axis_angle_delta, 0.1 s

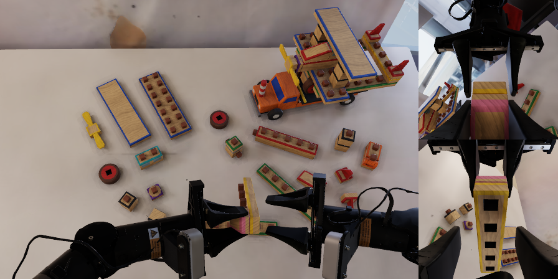R 186 -63 249, 23 94 -26, 70 3 72, 51. L 171 -1 265, 23 -95 -21, -68 -1 -73, 31. Camera 10 47 845, 48 0 -88, -1 -100 0

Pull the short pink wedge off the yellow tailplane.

right position: 0.9 2.2 -0.7; rotation: -0.14 -0.57 -0.81 0.8; gripper: 5.0
left position: 0.0 0.0 0.0; rotation: -0.72 -0.50 -0.47 0.1; gripper: 0.0
